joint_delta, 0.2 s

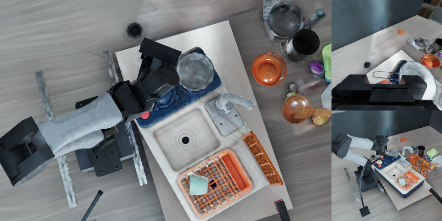R joints 14 52 18 -14 -27 -26, 201 112 127, 47 59 -66, 77 -63 -1, 28. Camera 126 -181 1525, 4 13 -99, 95 -30 0

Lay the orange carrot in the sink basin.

R489475512463492490496
